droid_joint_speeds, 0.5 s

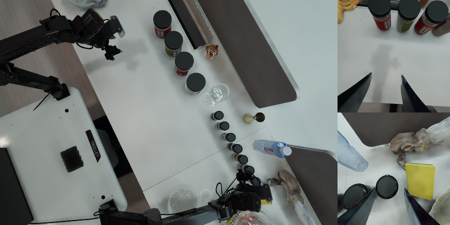R joints -13 140 129 -28 0 0, 650 -451 97, 71 -16 -68, -22 -97 0, 48. L joints 2 84 82 -57 2 0, 365 325 195, 49 1 -87, 3 -100 0, 60. Camera 417 -87 948, 4 8 -100, 91 -42 0

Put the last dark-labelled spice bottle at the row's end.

[0.00, -0.75, -0.66, -0.09, 0.00, 0.00, 0.44, 0.00, 0.00, 0.00, 0.00, 0.00, 0.00, 0.30]
